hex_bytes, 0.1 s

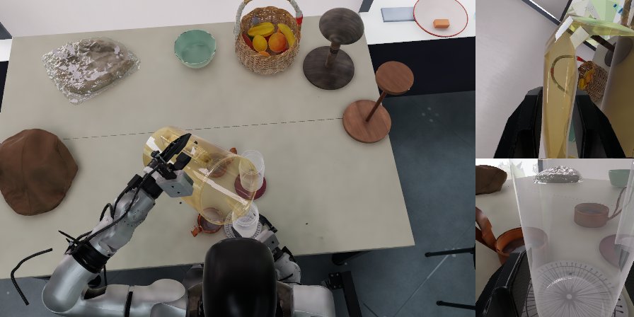R 5 1016 217, -64 1 77, 77 0 64, 64. L -105 711 313, 60 1 80, 43 84 -33, 21. Camera 1077, -1 93 36, 100 1 0

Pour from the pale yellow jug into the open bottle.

800800800800800800B7A8597F37FF7FD7FA876FFF
